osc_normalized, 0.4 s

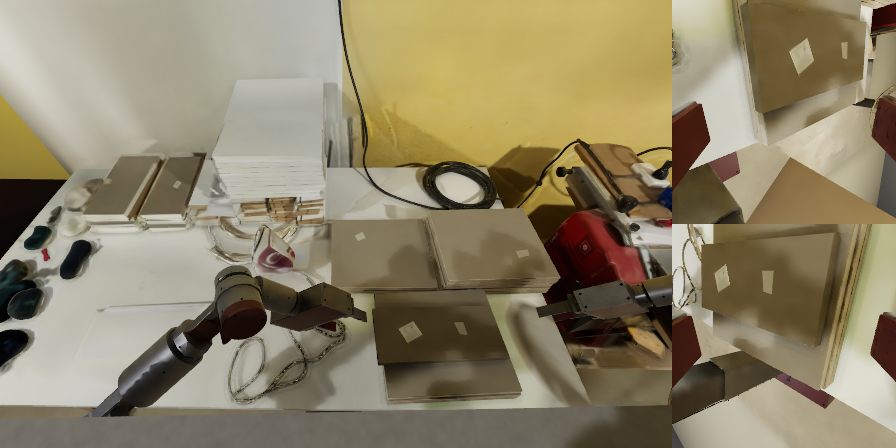R 371 -494 225, 13 65 -75, 15 -76 -63, 84. L 359 -16 235, 8 -65 -75, -4 -76 65, 83. Base. Head 0 50. Camera 58 3 934, 65 0 -76, -2 -100 -1

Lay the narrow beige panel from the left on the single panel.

done
